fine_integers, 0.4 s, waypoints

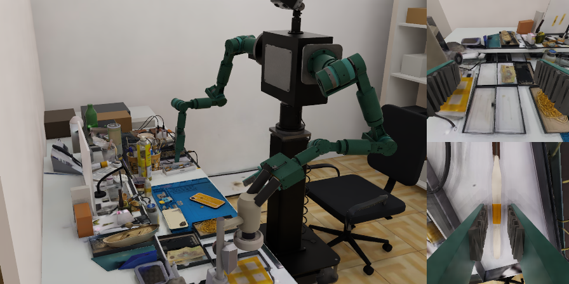R 383 -439 19, 14 -3 -99, -21 -98 0, 21. L 361 479 267, 93 2 -38, 1 -100 -1, 80. Camera 937 1680 915, -32 -88 -34, -94 34 0
38350,-43872,1933,31039,-3325,2231,2126,36110,47900,26687,-25924,-97,-17437,8000

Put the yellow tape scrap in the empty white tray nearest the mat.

38250,-43685,8885,31048,-3334,2253,1918,36114,47901,26715,-25907,-78,-17450,8000
